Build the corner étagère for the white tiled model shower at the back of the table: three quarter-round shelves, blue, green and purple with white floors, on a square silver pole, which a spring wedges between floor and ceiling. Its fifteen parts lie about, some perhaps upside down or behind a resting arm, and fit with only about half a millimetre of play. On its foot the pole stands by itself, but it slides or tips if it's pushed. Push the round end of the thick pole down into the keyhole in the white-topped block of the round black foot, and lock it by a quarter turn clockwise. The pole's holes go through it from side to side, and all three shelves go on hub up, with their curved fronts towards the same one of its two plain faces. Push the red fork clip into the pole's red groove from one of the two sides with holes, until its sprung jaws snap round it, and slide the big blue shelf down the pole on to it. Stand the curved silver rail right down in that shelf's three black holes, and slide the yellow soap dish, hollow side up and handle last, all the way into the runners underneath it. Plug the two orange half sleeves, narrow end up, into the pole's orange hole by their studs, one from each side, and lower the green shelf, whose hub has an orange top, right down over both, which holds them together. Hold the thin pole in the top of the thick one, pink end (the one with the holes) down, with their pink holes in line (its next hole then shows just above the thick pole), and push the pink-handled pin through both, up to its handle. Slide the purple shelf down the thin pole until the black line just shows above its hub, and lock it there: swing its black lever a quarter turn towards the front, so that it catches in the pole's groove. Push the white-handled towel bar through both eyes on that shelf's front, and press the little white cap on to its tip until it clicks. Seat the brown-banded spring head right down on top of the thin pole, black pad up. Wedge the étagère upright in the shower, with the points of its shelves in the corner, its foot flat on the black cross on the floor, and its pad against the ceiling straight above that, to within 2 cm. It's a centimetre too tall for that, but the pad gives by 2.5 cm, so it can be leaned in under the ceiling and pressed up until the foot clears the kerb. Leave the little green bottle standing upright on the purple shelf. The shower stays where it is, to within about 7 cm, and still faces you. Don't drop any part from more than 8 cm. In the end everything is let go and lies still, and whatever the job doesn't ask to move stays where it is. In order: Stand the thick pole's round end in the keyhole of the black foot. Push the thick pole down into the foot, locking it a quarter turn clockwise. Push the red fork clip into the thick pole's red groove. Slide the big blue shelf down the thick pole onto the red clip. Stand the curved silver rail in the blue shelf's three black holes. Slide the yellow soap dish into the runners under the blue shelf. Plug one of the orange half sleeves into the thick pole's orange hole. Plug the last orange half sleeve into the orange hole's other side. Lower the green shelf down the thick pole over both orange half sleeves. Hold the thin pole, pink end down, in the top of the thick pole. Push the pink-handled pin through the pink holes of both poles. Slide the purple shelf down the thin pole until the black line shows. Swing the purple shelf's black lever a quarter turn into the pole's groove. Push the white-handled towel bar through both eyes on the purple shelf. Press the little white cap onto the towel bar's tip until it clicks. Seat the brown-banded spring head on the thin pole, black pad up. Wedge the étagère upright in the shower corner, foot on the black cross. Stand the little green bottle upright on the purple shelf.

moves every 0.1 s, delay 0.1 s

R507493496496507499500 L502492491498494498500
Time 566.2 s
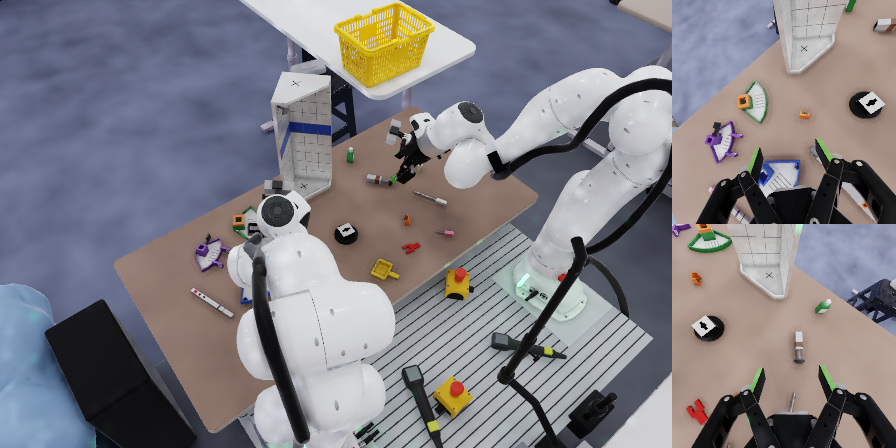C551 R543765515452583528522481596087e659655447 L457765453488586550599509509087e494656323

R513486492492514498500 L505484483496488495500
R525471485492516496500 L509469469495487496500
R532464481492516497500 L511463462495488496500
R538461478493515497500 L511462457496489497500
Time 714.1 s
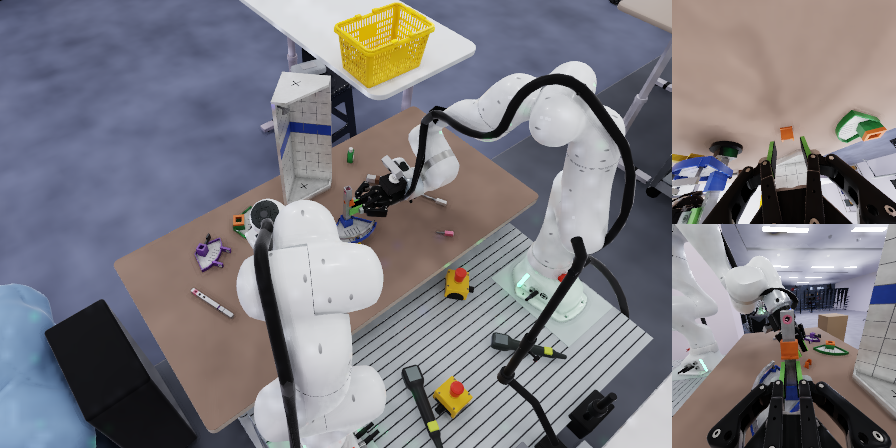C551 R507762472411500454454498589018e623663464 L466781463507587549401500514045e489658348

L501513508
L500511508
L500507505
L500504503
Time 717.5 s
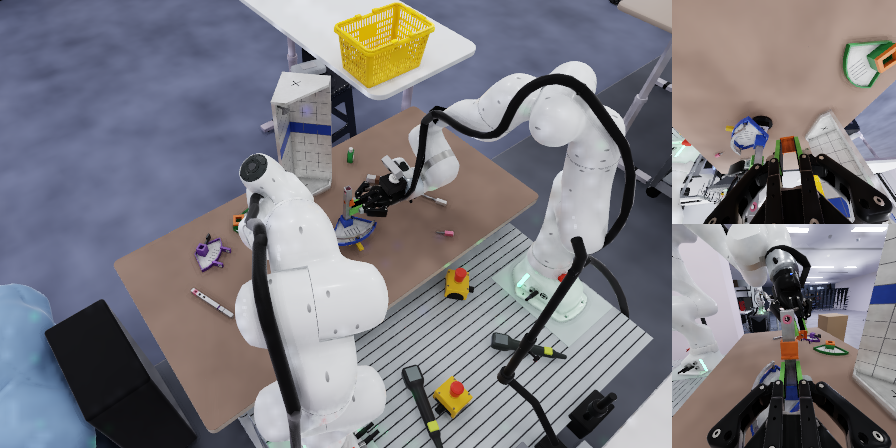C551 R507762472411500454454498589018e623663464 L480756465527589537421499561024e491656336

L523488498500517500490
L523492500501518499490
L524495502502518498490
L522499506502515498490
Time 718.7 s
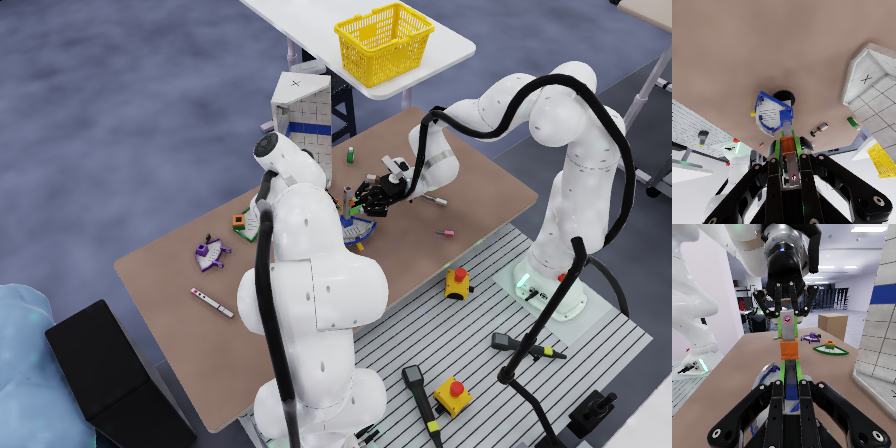C551 R507762472411500454454498589018e623663464 L500753468543587525453498588024e491656341

L506500505
L504500504
L502500503
hold
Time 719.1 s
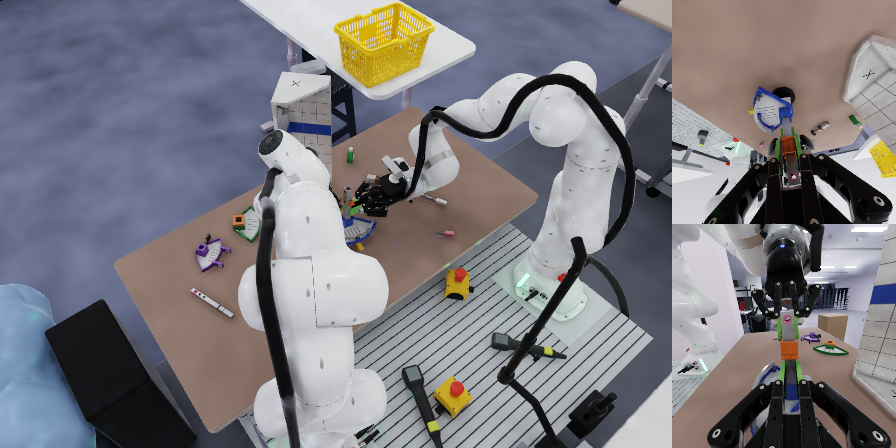C551 R507762472411500454454498589018e623663464 L501753469543587525453498588024e491657342

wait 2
L502501502500501500490
L503501503
L504500503
L504500502
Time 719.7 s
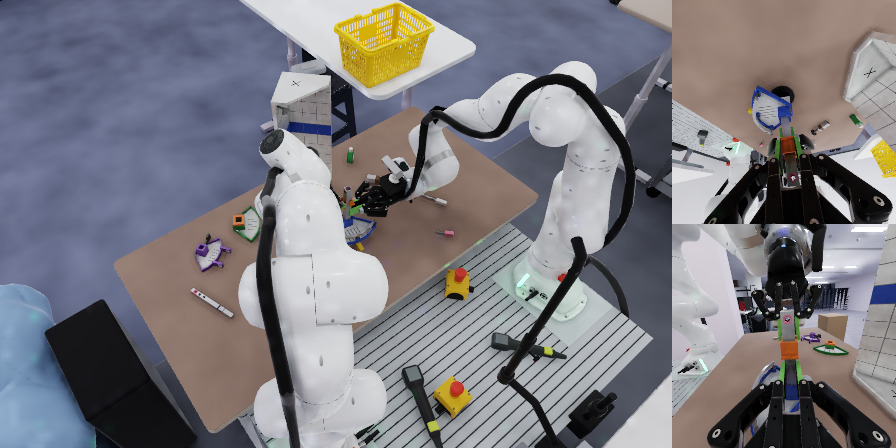C551 R507762472411500454454498589018e623663464 L502753470543587525454497589024e491657343

L504500501
L504500502
L502500501
hold
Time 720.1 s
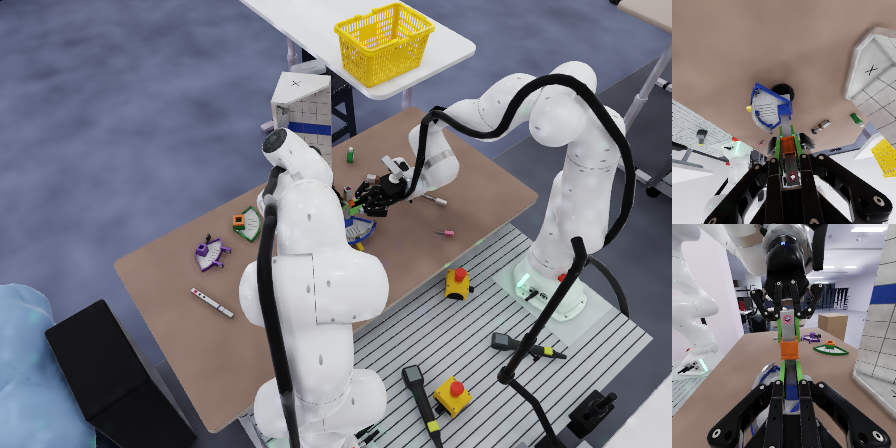C551 R507762472411500454454498589018e623663464 L504753471543587525454497589024e491657343

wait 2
L501500501
L503501502
L503501502
L502500501
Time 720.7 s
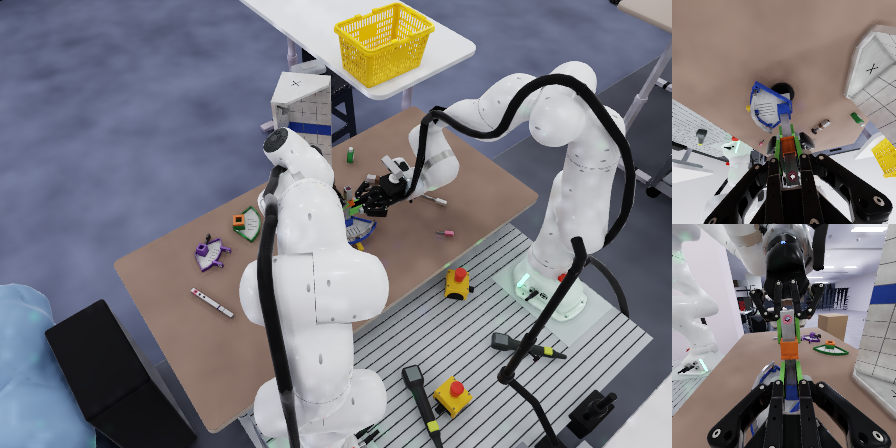C551 R507762472411500454454498589018e623663464 L504753471543587525454497589024e491657343

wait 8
L500500500
hold
hold
hold
hold
L500500500500500500516
L500500500500500500516
L500500500500500500516
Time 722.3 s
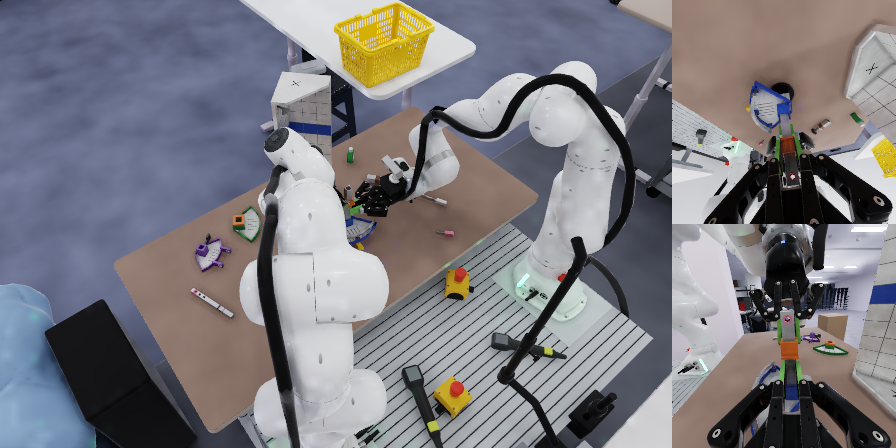C551 R507762473411500454454498589018e623663464 L505753471543587525454497589031e491657343

L498500500500500500509
L496500499
L498500499
hold
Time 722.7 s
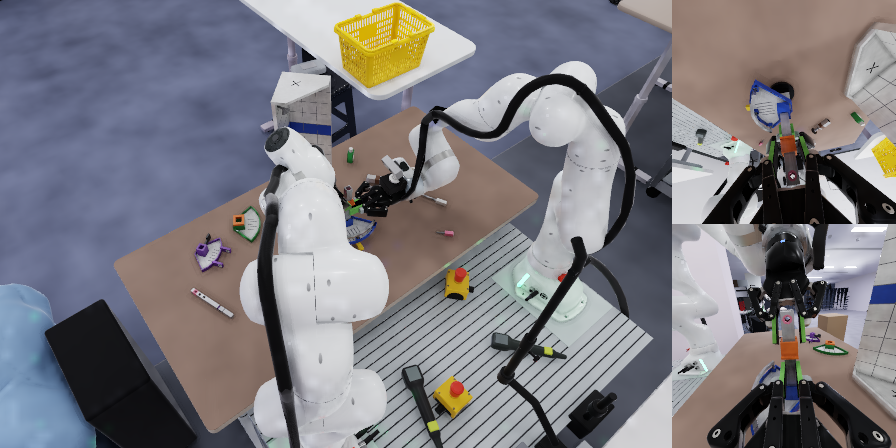C551 R507762473411500454454498589018e623663464 L505753471543587525454497589040e491657343

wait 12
L496492498
L491483495
L489478494
L490480494
L480479496499503504516
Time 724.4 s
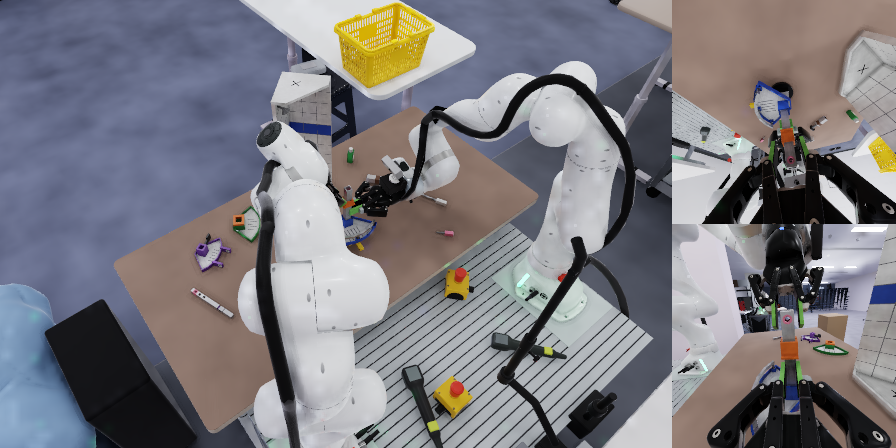C551 R507762472411500454454498589018e623663464 L501745469543587525454497589040e491656339

L467474496498506507515
L460480500497505506512
L464493504498504504500
L467503508498504504500
